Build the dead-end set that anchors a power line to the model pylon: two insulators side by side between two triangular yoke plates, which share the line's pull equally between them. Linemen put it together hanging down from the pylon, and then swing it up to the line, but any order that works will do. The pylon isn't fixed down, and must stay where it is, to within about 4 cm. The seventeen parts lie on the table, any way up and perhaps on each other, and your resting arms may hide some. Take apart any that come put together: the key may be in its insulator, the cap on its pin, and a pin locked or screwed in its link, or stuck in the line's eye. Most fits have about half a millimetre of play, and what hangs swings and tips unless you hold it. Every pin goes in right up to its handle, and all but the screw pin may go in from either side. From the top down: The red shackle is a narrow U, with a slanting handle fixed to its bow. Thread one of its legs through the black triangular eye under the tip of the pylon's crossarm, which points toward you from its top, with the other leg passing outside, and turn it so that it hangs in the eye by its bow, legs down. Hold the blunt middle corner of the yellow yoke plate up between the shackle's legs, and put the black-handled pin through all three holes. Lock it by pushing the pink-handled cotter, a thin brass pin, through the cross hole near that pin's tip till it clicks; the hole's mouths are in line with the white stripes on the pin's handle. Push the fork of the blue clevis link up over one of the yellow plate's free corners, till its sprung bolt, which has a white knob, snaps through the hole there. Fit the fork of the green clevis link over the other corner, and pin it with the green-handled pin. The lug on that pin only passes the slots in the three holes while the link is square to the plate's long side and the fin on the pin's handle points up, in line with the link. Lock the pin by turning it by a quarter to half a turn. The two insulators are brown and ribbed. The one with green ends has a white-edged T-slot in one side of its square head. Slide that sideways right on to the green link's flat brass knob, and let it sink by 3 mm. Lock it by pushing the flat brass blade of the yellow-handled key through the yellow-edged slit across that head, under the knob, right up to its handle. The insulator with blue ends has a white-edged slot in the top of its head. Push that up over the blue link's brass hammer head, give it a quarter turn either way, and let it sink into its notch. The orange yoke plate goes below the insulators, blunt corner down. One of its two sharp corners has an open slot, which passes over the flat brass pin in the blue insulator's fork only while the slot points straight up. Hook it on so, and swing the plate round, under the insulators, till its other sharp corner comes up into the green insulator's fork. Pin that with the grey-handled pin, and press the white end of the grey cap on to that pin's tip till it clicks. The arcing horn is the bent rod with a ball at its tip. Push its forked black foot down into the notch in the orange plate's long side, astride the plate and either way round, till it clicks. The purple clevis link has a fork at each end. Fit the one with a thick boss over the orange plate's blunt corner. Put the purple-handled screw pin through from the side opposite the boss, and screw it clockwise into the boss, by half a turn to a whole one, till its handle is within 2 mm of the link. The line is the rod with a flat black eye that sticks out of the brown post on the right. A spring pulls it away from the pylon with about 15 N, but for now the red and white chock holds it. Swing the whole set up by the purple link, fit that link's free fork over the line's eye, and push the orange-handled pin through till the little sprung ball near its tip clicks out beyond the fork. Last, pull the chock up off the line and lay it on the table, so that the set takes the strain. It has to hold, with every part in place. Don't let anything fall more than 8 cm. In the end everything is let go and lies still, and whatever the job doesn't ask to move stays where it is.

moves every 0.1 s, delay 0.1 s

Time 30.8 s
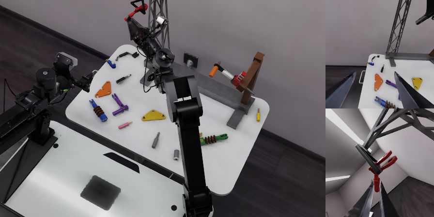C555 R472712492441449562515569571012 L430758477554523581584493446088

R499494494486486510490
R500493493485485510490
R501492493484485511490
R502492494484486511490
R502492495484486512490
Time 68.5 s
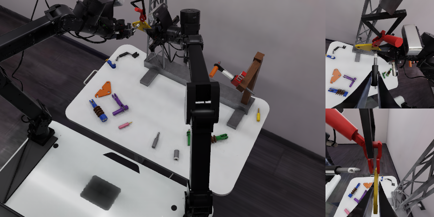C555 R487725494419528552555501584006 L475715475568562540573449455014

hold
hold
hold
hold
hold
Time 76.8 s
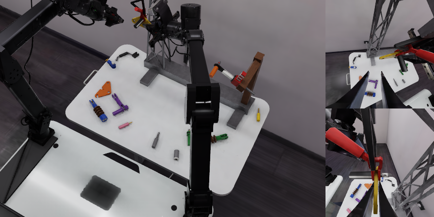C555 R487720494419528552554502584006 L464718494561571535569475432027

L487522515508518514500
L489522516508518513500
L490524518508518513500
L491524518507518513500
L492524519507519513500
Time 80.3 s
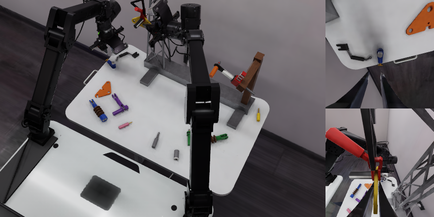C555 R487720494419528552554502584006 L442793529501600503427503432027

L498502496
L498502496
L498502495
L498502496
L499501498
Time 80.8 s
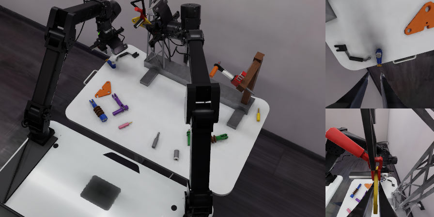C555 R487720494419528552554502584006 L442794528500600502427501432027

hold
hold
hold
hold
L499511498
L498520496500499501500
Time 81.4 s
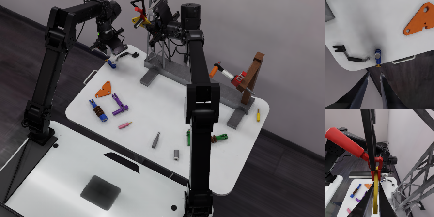C555 R487720494419528552554502584006 L442795528499600501427500432027

L498520497
L499517500
L500515501
L500514500
L499512500
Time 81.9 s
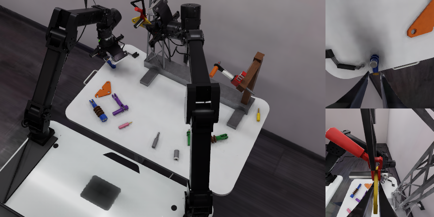C555 R487720494419528552554502584006 L441803526498600501427499432027

L500510501
L500508501
L500508500
L499508500
L499508500
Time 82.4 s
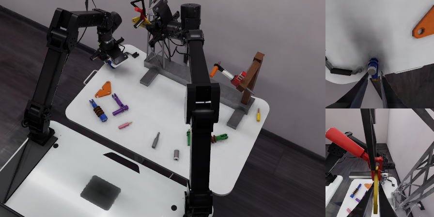C555 R487720494419528552554502584006 L441806526498600501427499432027

L500505500
L500503501
L500502501
L500502501
L500502501500499500472
L500502501500499500472
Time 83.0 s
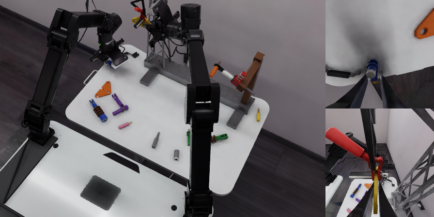C555 R487720494419528552554502584006 L441808526498600501427499432021

L500502500500500500485
L500502500500500500485
L500502500500500500485
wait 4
L500487500
L500474500
L499462499
L499453499
L510460498505495496490
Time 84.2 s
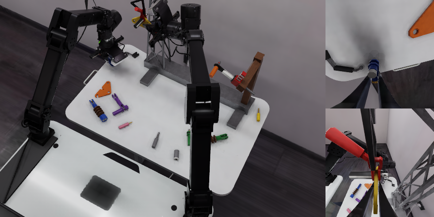C555 R487720494419528552554502584006 L441802526498600501427499432015

L520470495508491492490
L529477493510487489490
L533478493511486486490
L531480491511484485490
L530482490510484484490
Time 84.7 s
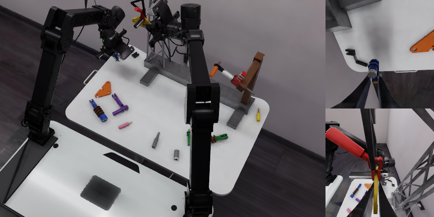C555 R487720494419528552554502584006 L451793522509598516442518421015

L528485488508484484490
L526486487507483483490
L523489485505483482490
L522490485505483482490
L519491485504483482490
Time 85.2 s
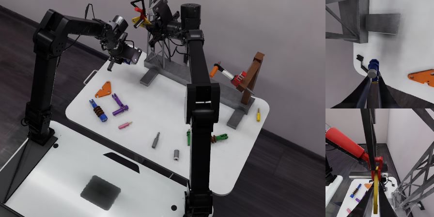C555 R487720494419528552554502584006 L461792514524593529469535412015

L518491485504483482490
L515491487504483482490
L514490489504483482490
L512487492504483482490
L512484494505483482490
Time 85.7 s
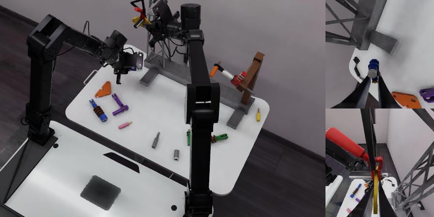C555 R487720494419528552554502584006 L466794505535585538498541409015

L512480496505483481490
L511477497506484481490
L511473500506485480490
L511470501507485480490
L512465502507486479490
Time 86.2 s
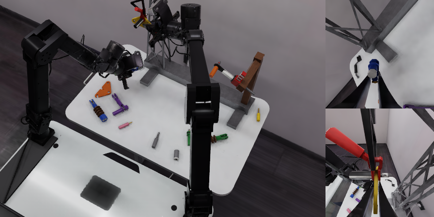C555 R487720494419528552554502584006 L469789501545573552530543415015

L511462503507487479490
L511459504507488479490
L510458504508488479490
L509455504508489478490
L508453503507490477490
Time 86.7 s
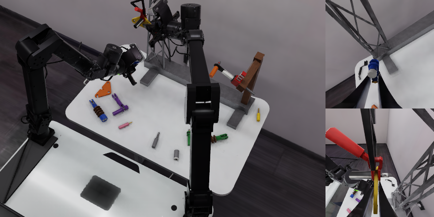C555 R487720494419528552554502584006 L474775501553552568558537427015

L507450503507491477490
L506450501507492477490
L504449501507492477490
L502448500507492477490
L501447499506493476490
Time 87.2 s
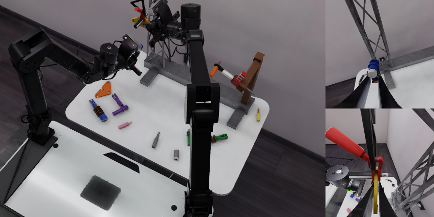C555 R487720494419528552554502584006 L477759501556530577574523437015

L499447498506493476490
L497447496506494476490
L496447495506494476490
L497462497504496483490
L497478500502498491490
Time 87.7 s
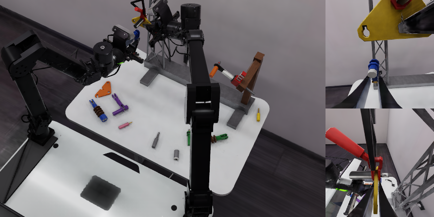C555 R487720494419528552554502584006 L478740499555506583583502444015

L498488501501499497490
L498489501
L498490501
L499490501
L500492501
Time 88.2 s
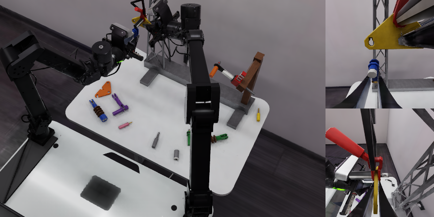C555 R487720494419528552554502584006 L477737499555504583584499445015

L499495501
L499497500
hold
hold
hold
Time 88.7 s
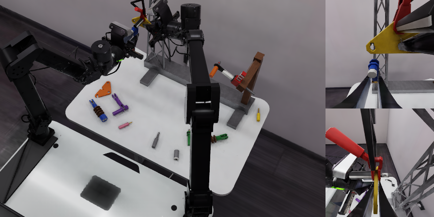C555 R487720494419528552554502584006 L477736499555503584584498445015

L500497500
L500494500500500499490
L501492500
L501492500499501499490
L501496499
hold
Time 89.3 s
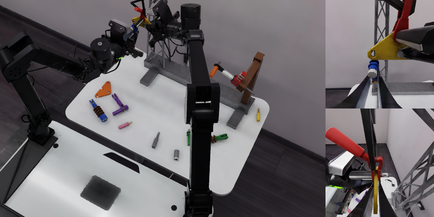C555 R487720494419528552554502584006 L477732499555502584584497446015

L501502500
hold
hold
hold
L501500499
L500499499
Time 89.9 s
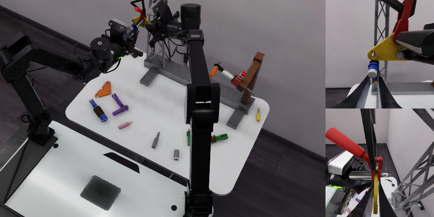C555 R487720494419528552554502584006 L477733499555502584584497445015

L500497499
L500496499
L500496500
L499496500
L499497500
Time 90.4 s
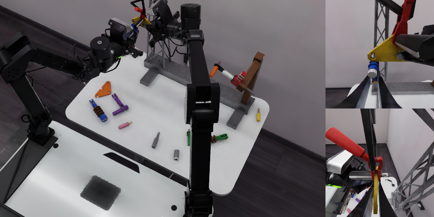C555 R487720494419528552554502584006 L477732499555503583584497445015

L500497500
L500497500
L500498500
L500498500
L500497500
L500498500
L500498500
L500498500
hold
L499498500
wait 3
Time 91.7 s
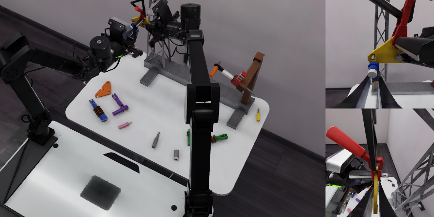C555 R486720494419528551554502584006 L477731499555502583583497445015

hold
L500499500500499500490
L500496501500499499490
L501494500501500499490
L501493500501500499490
L500491500
L500489500
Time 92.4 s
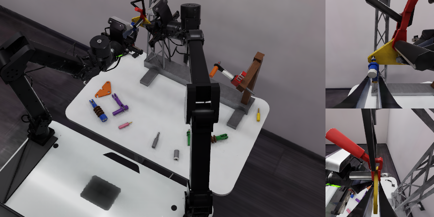C555 R486720494419528552554501584006 L477730499555502584584497445015

L500487500502500498490
L500486500502500497490
L500485500502500497490
L500483500502500497490
L500485500502500497490
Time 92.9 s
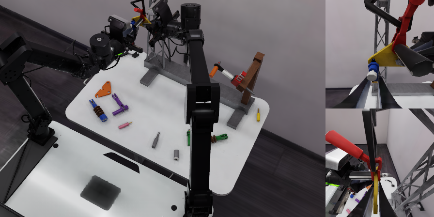C555 R486720494419527552554501584006 L477729499555503584584497445015

R500502499 L501486500502500496490
L500491500502500497490
L499499500
L499501500501500500490
L499503499
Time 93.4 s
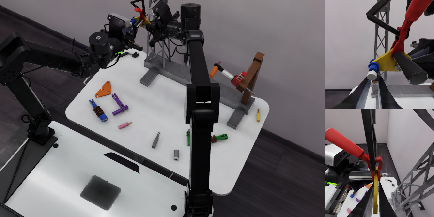C555 R486720494419528552554502584006 L477726499555501584584496445015

L500505499500500501490
L499507499499500502490
L499507500
L500507500
L500507500
L500507500
L500506500
L500507500
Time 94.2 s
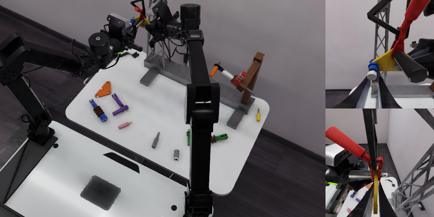C555 R486720493419528551554502584006 L477726499555501584584496445015

L499506500
L499504500
L500502500
L500502499
L500502500
L500502500
L500502500
L500502500
L500502500
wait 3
L500502500500500500515
L500502500500500500515
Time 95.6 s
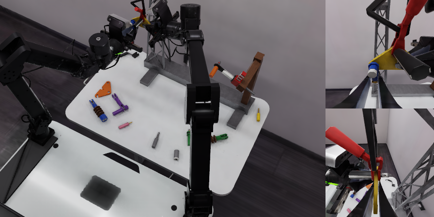C555 R486720494419528552554502584006 L477727499555502584584496445016

L500501500500500500512
L500494500
L500493500
L500493500
L500494500
